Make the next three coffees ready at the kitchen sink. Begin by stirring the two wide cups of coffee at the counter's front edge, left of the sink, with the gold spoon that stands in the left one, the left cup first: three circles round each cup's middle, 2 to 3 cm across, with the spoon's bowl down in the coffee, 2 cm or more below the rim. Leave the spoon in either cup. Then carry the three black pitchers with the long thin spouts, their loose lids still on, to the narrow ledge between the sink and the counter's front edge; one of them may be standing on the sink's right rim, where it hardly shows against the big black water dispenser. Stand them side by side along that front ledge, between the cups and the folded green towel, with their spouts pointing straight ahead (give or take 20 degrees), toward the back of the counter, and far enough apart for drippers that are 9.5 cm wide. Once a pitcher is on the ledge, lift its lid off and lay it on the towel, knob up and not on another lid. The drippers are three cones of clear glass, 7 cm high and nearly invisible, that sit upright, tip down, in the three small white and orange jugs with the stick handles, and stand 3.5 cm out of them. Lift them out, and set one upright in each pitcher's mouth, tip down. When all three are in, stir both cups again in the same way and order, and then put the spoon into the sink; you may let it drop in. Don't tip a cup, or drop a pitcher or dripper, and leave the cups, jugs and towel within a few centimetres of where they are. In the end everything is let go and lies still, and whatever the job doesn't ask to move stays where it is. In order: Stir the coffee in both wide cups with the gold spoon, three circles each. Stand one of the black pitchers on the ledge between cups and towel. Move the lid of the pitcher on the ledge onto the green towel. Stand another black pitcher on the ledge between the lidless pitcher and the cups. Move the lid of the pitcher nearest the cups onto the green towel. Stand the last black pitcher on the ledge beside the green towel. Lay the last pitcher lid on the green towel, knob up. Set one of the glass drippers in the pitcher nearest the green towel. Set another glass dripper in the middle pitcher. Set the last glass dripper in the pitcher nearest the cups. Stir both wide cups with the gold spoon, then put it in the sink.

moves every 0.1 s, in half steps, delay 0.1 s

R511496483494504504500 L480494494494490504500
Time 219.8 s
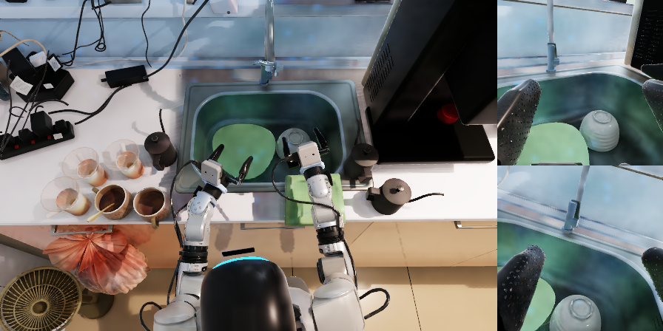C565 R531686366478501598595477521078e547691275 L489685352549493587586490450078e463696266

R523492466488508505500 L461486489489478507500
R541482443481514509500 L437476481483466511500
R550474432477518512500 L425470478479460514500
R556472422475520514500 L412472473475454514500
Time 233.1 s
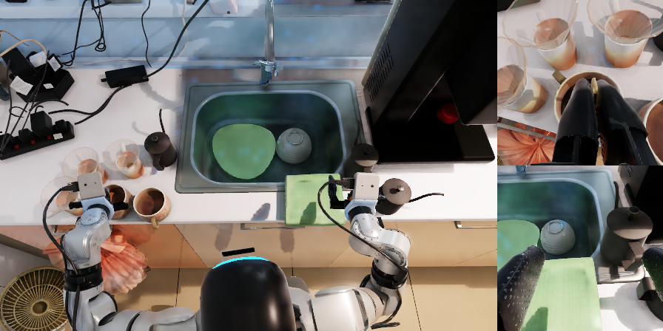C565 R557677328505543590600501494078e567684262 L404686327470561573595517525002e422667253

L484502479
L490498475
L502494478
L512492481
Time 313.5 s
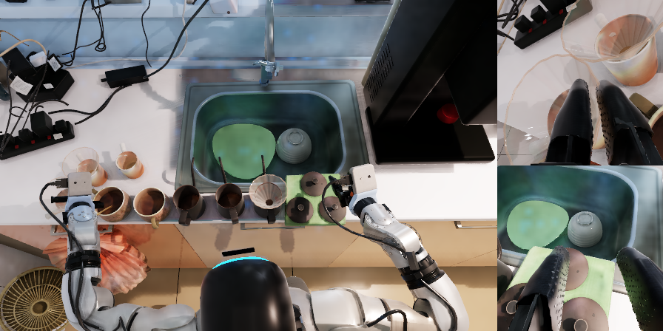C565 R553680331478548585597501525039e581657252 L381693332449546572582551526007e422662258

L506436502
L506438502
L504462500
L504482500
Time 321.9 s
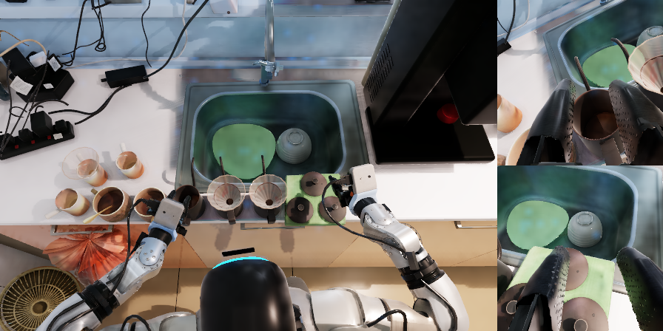C565 R553680331478548585597501525039e581657252 L456676320520533592591528470026e421643243

L401466528515444461500
L384484525509436459500
L376502522507434458505
L376508522507434460505
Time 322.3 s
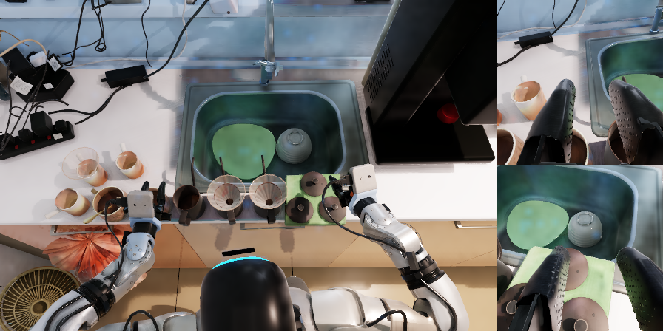C565 R553680331478548585597501525039e581657252 L440670325495523597600507503027e422640244

L378520522507434462500
L380528523505436466500
L380540521503436466500
L378552516501436466500
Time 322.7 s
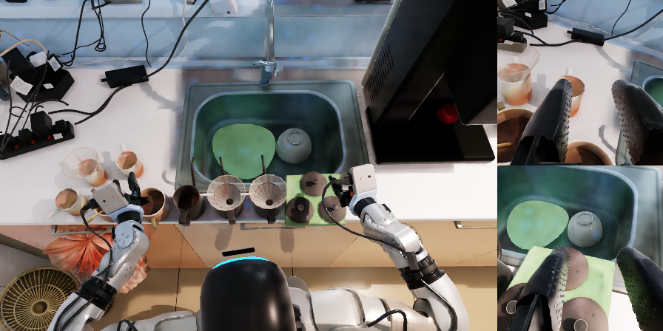C565 R553680331478548585597501525039e581657252 L420673329464521591589480541031e420657245

L376552514503436464500
L377550512503436464500
L381546511503438464500
L387544509505440466500e533540569
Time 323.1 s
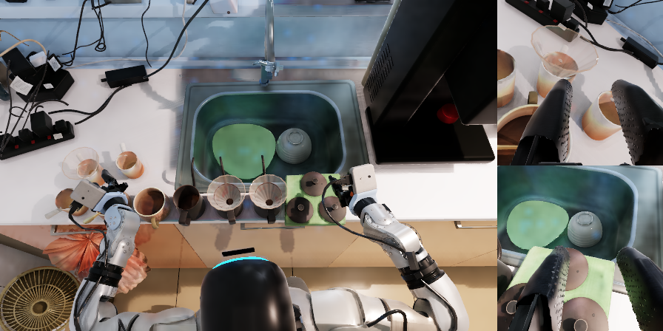C565 R553680331478548585597501525039e581657252 L400681333439531573561460568031e423668254

L409536503502452474500e529530559
L426526498499464484500
L452504494500480496500
L478500496500492500500
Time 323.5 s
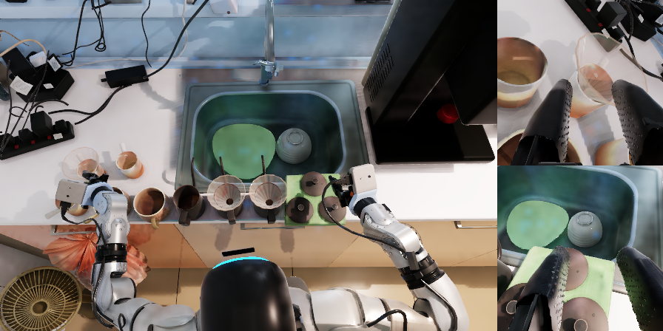C565 R553680331478548585597501525039e581657252 L385688334426541554532451581031e427673263

L494496500
L498494502
L498494502
L500492502
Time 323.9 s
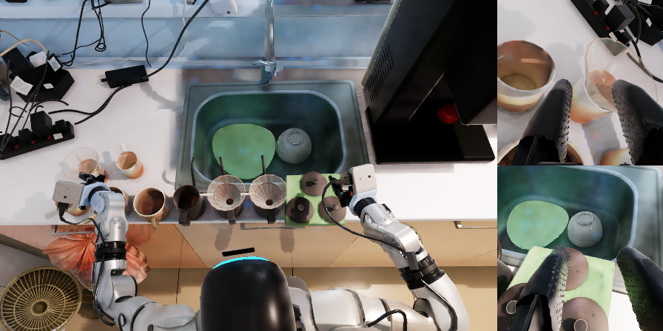C565 R553680331478548585597501525039e581657252 L385689334426541553531451582031e428673264

L500494502
L500494502
L500494502
hold
hold
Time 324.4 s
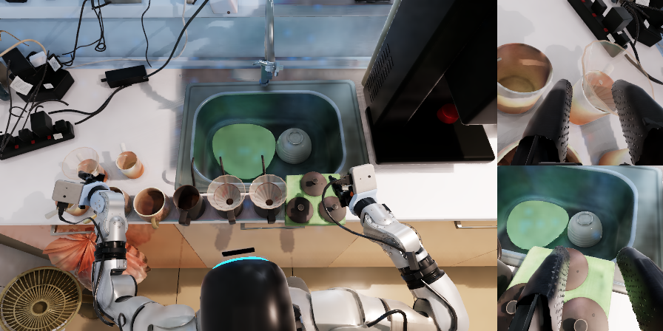C565 R553680331478548585597501525039e581657252 L385688334426540553532451581031e428673265

hold
L487506507
L477512516
L462520519
L458530521
L463530517
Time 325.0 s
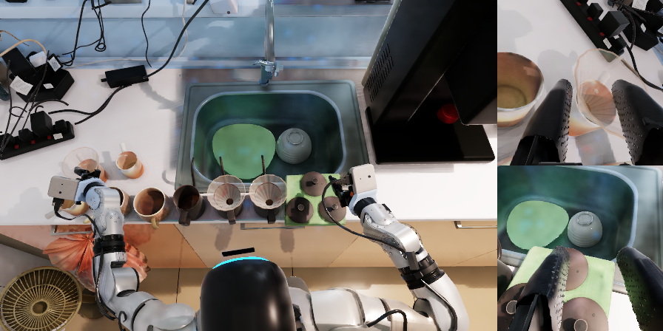C565 R553680331478548585597501525039e581657252 L380688339426539555533449580031e430671270

L467530511494498500500
L478526504
L486522501
L494516500496500502469
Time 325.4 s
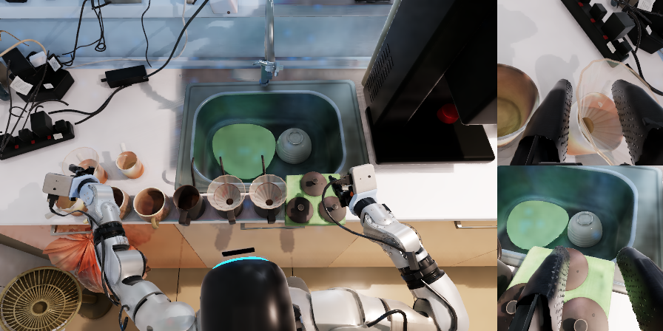C565 R553680331478548585597501525039e581657252 L375691341426540554531450580031e432668276

L500510500496500500469
L502506502498502500483
L504504502498502500493
L504504502498502502493
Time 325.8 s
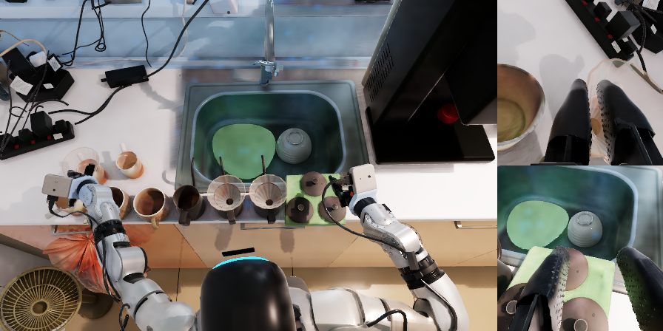C565 R553680331478548585597501525039e581657252 L375692340426540553531450581008e433667277

L506504502498502502493
L504478502
L502454502
L502438502
